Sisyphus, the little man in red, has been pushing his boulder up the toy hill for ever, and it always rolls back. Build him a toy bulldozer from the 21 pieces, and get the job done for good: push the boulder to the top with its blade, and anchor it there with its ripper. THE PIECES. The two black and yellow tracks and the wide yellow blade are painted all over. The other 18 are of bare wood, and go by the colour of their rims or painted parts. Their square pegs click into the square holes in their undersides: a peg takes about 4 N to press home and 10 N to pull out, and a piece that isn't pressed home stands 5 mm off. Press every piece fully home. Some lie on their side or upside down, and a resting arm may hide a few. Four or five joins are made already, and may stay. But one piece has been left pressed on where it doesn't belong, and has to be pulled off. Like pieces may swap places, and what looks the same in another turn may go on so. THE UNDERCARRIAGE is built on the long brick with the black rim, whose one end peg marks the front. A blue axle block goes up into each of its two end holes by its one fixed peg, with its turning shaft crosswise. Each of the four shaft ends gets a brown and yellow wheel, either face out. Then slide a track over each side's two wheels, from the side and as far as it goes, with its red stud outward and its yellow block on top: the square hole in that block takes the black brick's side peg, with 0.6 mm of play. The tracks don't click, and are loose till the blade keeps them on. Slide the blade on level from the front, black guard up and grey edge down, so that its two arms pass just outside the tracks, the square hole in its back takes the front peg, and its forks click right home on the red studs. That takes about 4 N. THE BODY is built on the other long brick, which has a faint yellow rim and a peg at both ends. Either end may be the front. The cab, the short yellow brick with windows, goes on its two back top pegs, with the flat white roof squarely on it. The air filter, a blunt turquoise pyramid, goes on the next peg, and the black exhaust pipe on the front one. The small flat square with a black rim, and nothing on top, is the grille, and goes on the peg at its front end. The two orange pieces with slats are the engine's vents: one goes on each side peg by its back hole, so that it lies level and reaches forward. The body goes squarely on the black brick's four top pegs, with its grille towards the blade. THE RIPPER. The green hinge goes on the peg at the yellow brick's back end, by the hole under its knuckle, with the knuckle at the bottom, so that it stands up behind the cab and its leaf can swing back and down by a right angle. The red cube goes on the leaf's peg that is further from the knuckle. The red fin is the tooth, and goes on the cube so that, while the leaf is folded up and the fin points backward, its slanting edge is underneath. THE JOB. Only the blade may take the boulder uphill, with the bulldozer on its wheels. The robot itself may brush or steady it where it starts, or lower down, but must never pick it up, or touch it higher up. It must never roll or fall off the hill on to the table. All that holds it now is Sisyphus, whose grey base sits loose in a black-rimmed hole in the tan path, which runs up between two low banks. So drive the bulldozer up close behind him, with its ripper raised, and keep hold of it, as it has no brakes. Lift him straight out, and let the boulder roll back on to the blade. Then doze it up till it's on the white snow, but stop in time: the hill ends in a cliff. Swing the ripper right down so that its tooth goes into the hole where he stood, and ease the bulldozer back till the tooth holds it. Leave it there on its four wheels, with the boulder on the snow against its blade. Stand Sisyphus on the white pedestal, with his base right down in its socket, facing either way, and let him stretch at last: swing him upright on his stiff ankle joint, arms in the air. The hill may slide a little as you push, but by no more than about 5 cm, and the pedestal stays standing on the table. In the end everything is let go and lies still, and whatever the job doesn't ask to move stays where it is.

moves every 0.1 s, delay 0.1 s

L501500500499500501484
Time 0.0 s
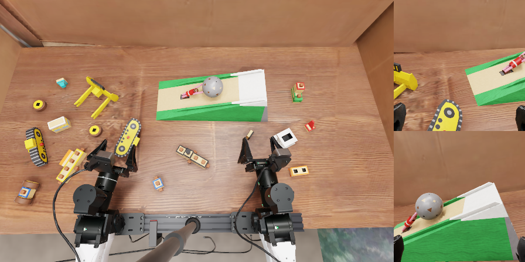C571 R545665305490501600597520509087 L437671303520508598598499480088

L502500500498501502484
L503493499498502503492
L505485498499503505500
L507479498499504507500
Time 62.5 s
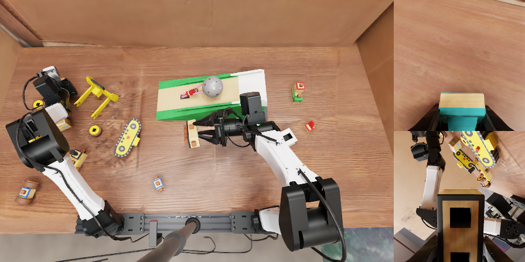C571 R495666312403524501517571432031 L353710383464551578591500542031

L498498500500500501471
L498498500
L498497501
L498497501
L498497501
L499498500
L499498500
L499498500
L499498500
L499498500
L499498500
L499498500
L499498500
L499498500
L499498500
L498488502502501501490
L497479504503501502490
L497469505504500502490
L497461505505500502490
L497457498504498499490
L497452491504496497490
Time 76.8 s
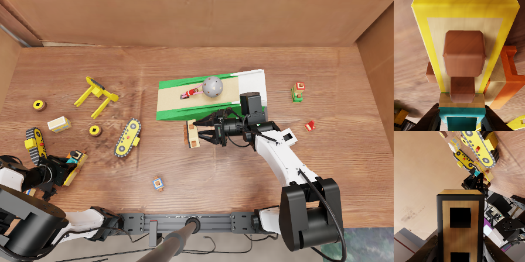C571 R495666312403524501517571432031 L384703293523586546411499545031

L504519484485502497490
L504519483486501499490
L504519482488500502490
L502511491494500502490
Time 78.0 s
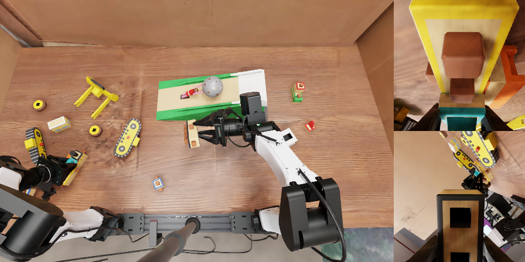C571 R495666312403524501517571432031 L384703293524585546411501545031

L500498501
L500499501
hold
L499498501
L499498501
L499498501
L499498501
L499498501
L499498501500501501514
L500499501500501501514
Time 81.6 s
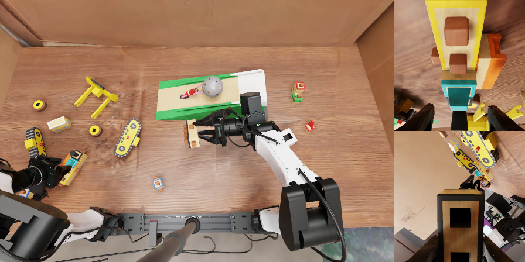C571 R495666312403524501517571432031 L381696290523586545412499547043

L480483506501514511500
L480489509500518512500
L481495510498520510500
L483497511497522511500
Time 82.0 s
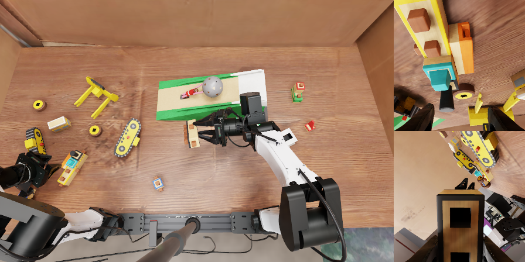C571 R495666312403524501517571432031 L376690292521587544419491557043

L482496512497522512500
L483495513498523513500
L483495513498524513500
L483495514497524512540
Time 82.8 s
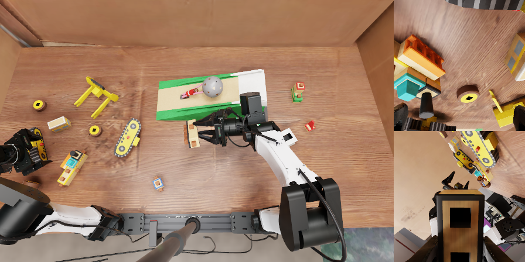C571 R495666312403524501517571432031 L368686302521592533456478587086

L485497515497525512500
L486497515497525512500
L486498515497525512500
L487498516497526511500
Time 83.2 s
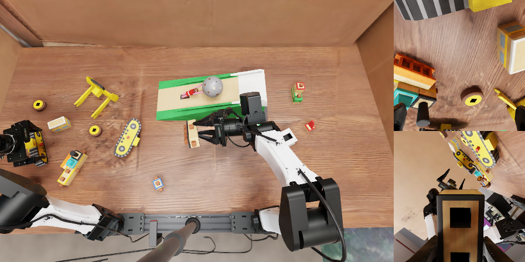C571 R495666312403524501517571432031 L365685307519594528481476595087

L487499516497526511500
L487499516497526511500
L488499516497526511500
L489500516497526510500
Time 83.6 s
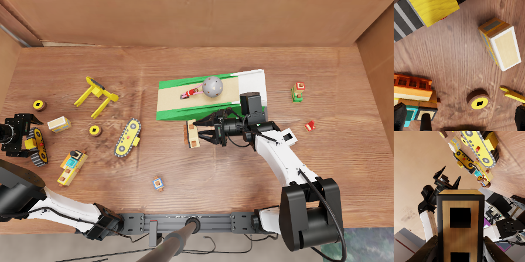C571 R495666312403524501517571432031 L362684312516596522508476597087

L490500517497526510500
L490501516496526510500
L491501517496526510500
L491501516496526510500
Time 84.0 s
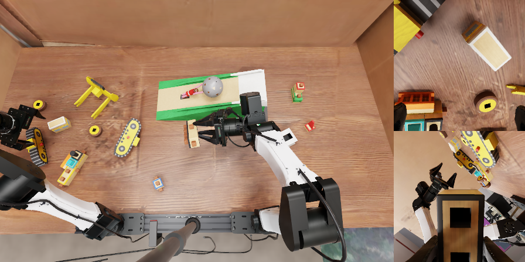C571 R495666312403524501517571432031 L360683318513598517534480592087

L492501516496525510500
L492502516496525509500
L493502516496525509500
L494503516496526509500
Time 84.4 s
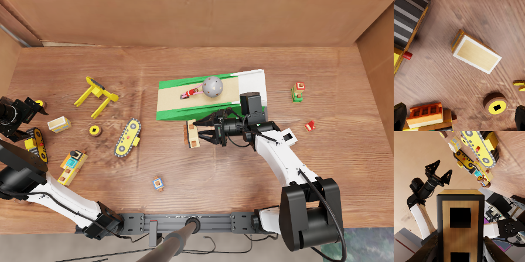C571 R495666312403524501517571432031 L359682324509599512557485581087

L495503516496526508500
L496502516496525508500
L496503516496525508500
L496504514495523508500
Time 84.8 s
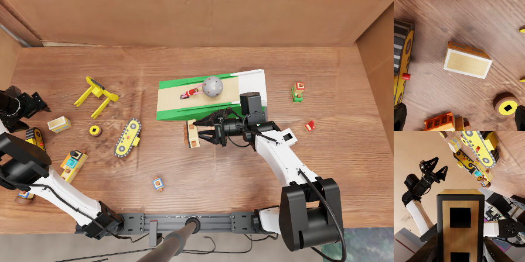C571 R495666312403524501517571432031 L359682329505600508576491564087

L496505513495522507500
L496510508496517506500
L496514505497512504500
L498516502496508503500
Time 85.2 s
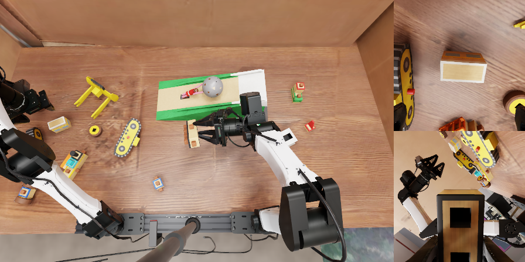C571 R495666312403524501517571432031 L359683333502600505588496548087

L499518500495506502500
L501519499495504501500
L501519498496503501500
L501518497496502500500
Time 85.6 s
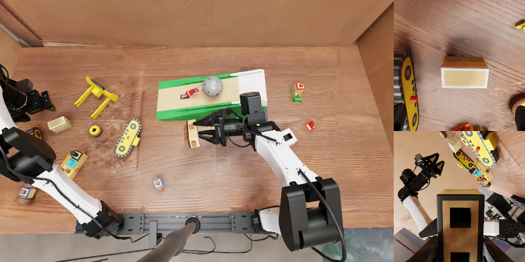C571 R495666312403524501517571432031 L359685333500600504590498543087

L501514496496501500500
L501511497496501500500
L500510497497501500500
L500510498497501501500
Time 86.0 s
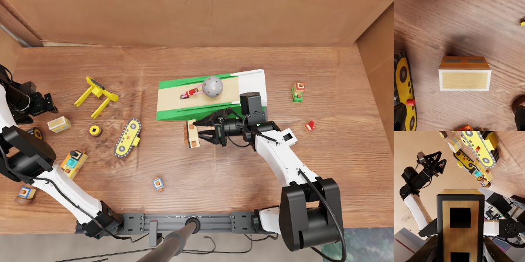C571 R495666312403524501517571432031 L360688333501600503590498543087

L500509498497501501500
L500507498
L500506499
L500506499
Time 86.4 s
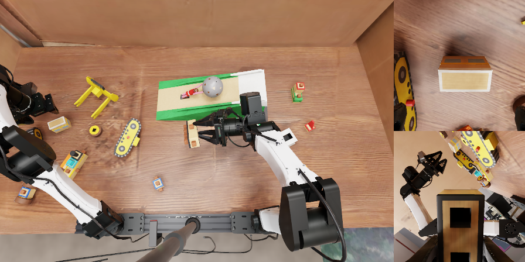C571 R495666312403524501517571432031 L360689332501600502590498543087

L500506499
L500506499
L500506499
L500506499
L500506499
L500505499
L500505499
L500505499
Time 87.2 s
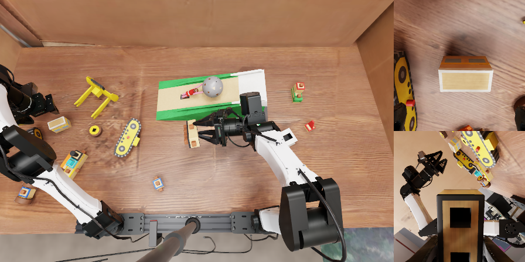C571 R495666312403524501517571432031 L360689332501600502590499543087

L500505499
L500504499
L500504499
L500504499
L500504500
L500504499
L500503500
L500503500
L500503500
L500503500
L499503500
L500503500
L500503500
L501502500500500501500
L502506500
L503508499
L505510499
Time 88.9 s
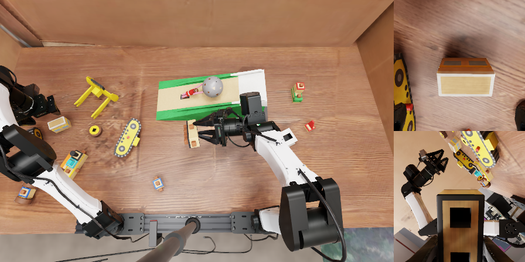C571 R495666312403524501517571432031 L360692332501600501591498542087

L505512500501499502500
L505512499
L503506499500499503500
L500499500501499503500
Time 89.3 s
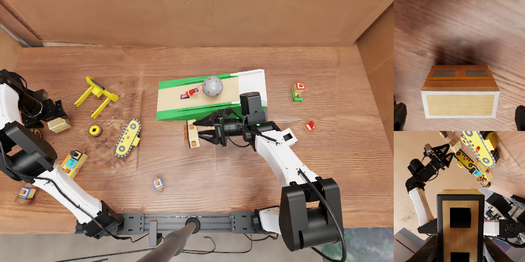C571 R495666312403524501517571432031 L362701332503600500591498542087

L498496501501499503500
L499497500501498503500
L499499500
L499500499
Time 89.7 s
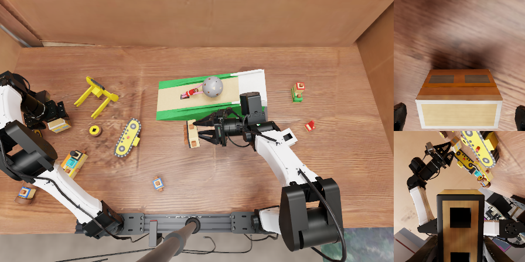C571 R495666312403524501517571432031 L362703332502600500591499542087

L499500500
L499497500
L500496499500499501500
L500495500
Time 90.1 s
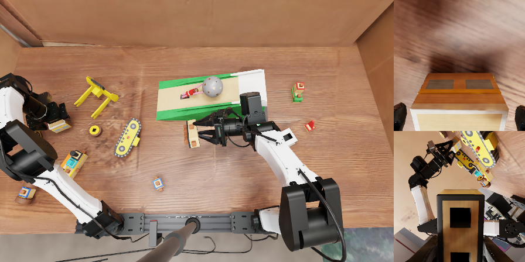C571 R495666312403524501517571432031 L362705332502600500591499542087

L499495500
L499495500
L499495500
L499495500
L499495500
L499495500
L499495500
L499495501
L499495501
L499495501
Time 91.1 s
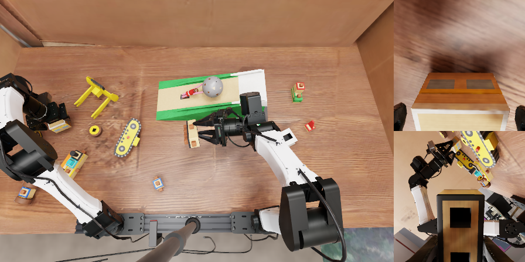C571 R495666312403524501517571432031 L362706332501600499591499542087

L499495502
L499495502
L499495502
L499487502502499502500
L498478503504499503500
L498479504504499503500
L498481504504500503500
L499491502502500501500
L500498501500500500500
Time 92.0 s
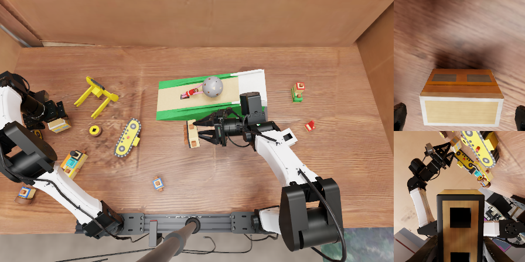C571 R495666312403524501517571432031 L361702332500600501590500543087

L500501501
L500504501499500499500
L500507501
L500507501
L500507501
L501507500
L501507500
L501507499
L501507499
L501507499
L501507499
L501507499
L501507499
L501507499
L501507499
L501507499
L501506500
L501504500
hold
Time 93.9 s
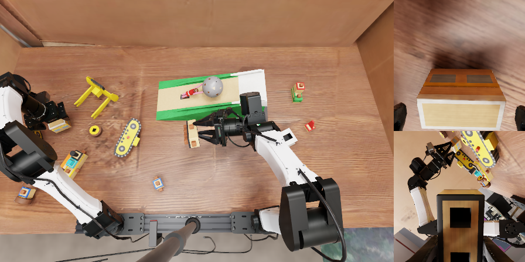C571 R495666312403524501517571432031 L362704332501600500590499543087

hold
hold
L500500500499500500460
L500500500499500500460
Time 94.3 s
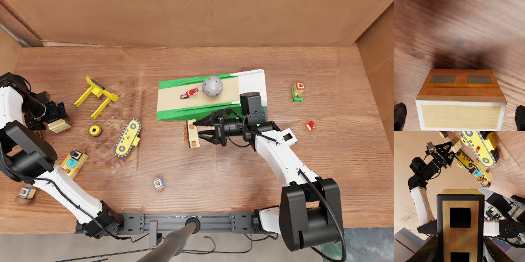C571 R495666312403524501517571432031 L362704332501600500590499543077

L500500501500500500460
L500499502500500500460
L500499502500500500460
L499499502500500500460
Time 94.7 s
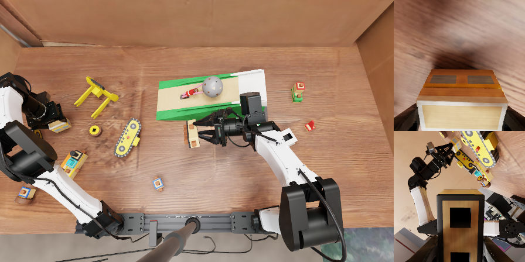C571 R495666312403524501517571432031 L362704332501600500590500543063

L500499502
L499499502
L499499502
L499499502
L499499502
L499499502
L499499502
L499499502
L500499502
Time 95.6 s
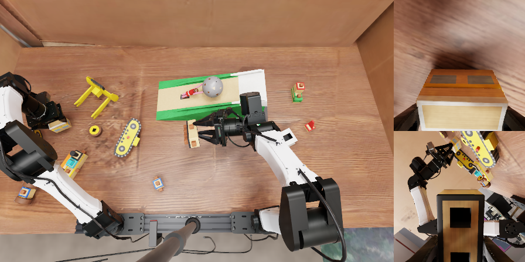C571 R495666312403524501517571432031 L362704332501600499590500543063

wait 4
L498493503502500501490
L497487505503500502490
L496478506504500503490
L496471506505500503490
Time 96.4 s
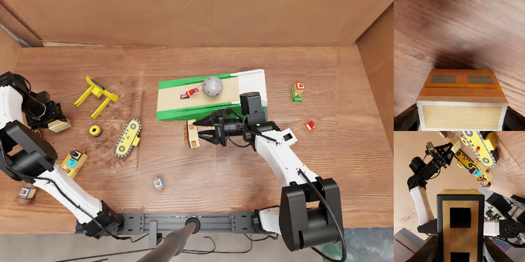C571 R495666312403524501517571432031 L361703332500600500590500543063

L497466501504499503490
L497463497504498503490
L498456483504492503490
L499448470505487503490
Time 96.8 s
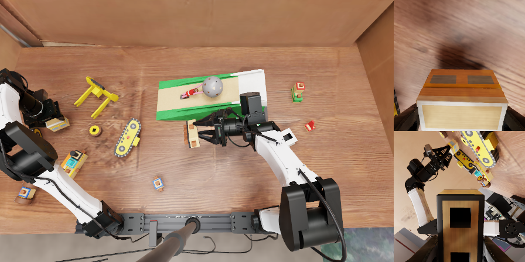C571 R495666312403524501517571432031 L362699331501600498590500544063

L501445461505484503490
L502450455505483503490
L503462457503484502490
L508472456502484501490
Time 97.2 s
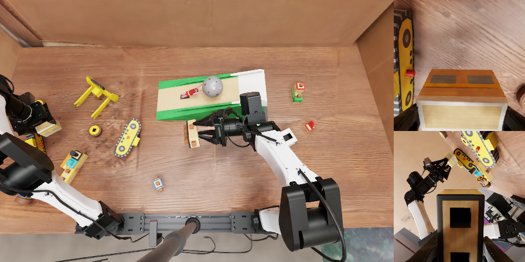C571 R495666312403524501517571432031 L363687321499600500583500555063

L511475455502483501490
L511476457502484501490
L512480457503483502490
L514487456503483502490
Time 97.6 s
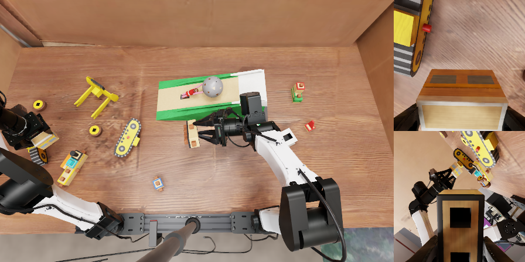C571 R495666312403524501517571432031 L366682309501600499574500567063

L514492457503483502490
L514496459504483503490
L517500459503483503490
L517501462503484502490
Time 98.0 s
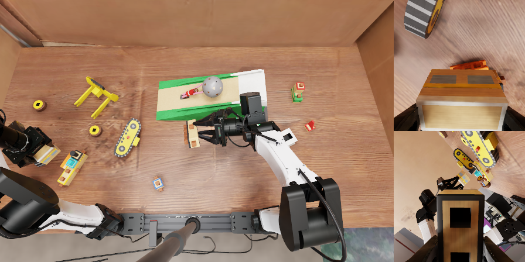C571 R495666312403524501517571432031 L371683296500600499562500578063

L515502467503486502490
L512504472503488502490
L511503478502490502490
L508505483502492502490
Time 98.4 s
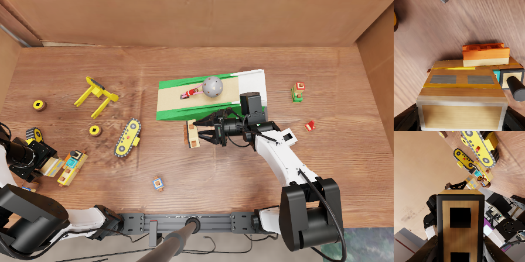C571 R495666312403524501517571432031 L376685286500600500551500586063

L506506487502494502490
L504505488502495502490
L503503490502496502490
L502503491502497503490
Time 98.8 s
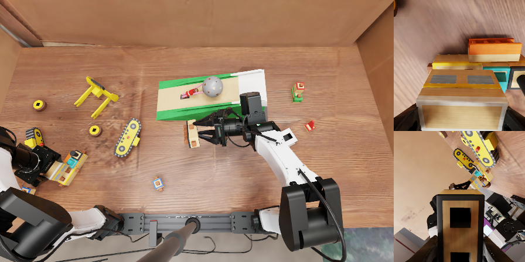C571 R495666312403524501517571432031 L377688284501600499547500588063

L502502492502498503490
L502501492502498502490
L501500493502498502490
L501501493501498502490
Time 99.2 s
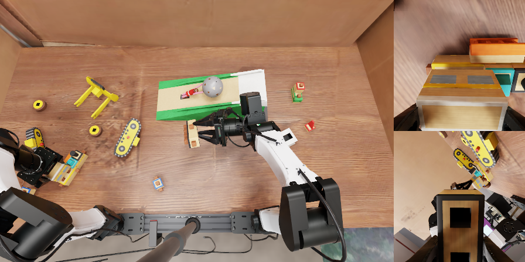C571 R495666312403524501517571432031 L378690283501600500547500588063

L502503493501498501490
L502502493
L501501493
L501500493
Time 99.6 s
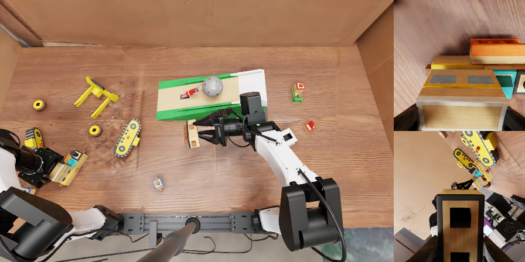C571 R495666312403524501517571432031 L378691283501600500547500588063

L501500493
L501499493
L501499494
L501499494
L501499494
L501499494
L501499494
L501498495
L500497497
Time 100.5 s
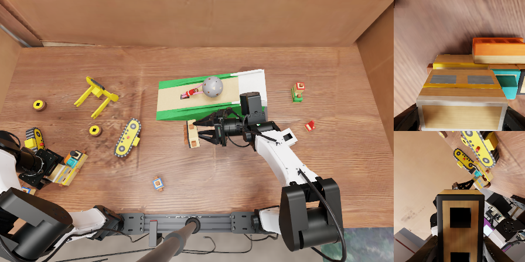C571 R495666312403524501517571432031 L378692282501600500546500589063

L500498499
hold
hold
hold
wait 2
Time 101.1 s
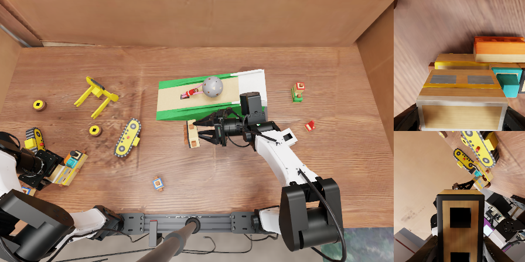C571 R495666312403524501517571432031 L378692282500600500545500589063

hold
hold
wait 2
L500502500
L500504500
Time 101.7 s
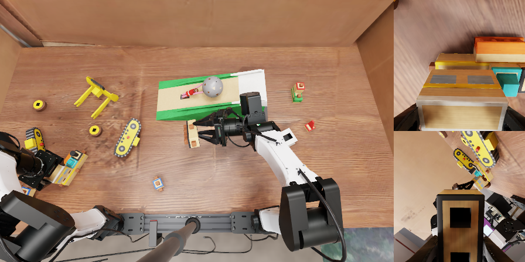C571 R495666312403524501517571432031 L378691282500600501545500589063

L501503500
L501502500
hold
L500502500
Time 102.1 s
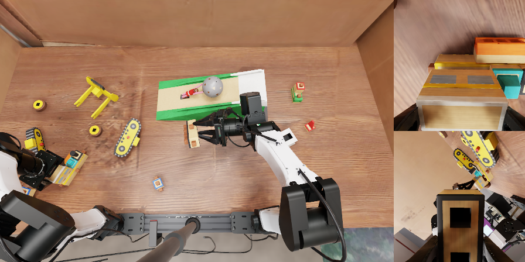C571 R495666312403524501517571432031 L378692282500600501545500589063

hold
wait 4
L500502500
L500502500
L501502500
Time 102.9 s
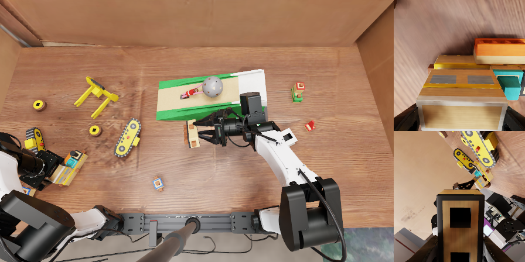C571 R495666312403524501517571432031 L378692282499600501545499589063

L501503499499500499490
L502503499
L501504499498500498490
L501504499
L501504500
L502504501
L503504499
L504504498
L503504497
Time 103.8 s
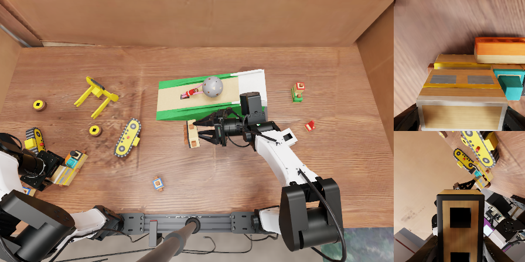C571 R495666312403524501517571432031 L378693281500600500545500589063

L501504497
L499504499
L498504500
L499504501
L500504503
